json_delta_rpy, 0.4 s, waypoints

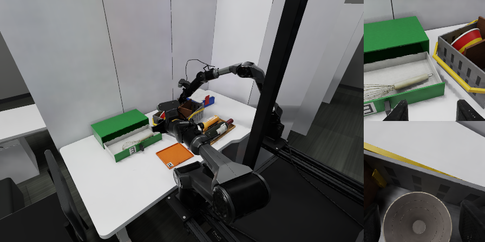R 529 -101 121, 52 38 -77, 58 -82 -1, 57. L 217 241 245, 87 -26 -41, -29 -96 0, 34. Camera -306 599 662, 64 -55 -54, -65 -76 0

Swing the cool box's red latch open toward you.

{"right": {"position": {"x": -23.3, "y": -44.3, "z": 47.3}, "rotation": {"roll": -0.1, "pitch": -0.3, "yaw": -4.4}}, "left": {"position": {"x": 0.0, "y": -0.2, "z": 0.2}, "grip": 0.35}}
